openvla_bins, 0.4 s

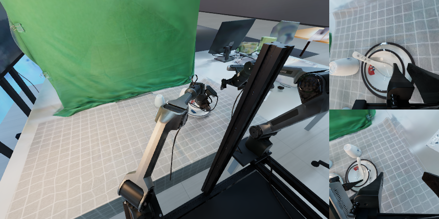R 397 -131 823, -1 29 96, 100 1 1, 98. L 243 -20 862, 37 40 84, 41 74 -53, 30. Camera 602, 0 -77 -64

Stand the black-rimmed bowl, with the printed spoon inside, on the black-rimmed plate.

128 128 128 128 128 128 254 101 112 96 122 116 118 223
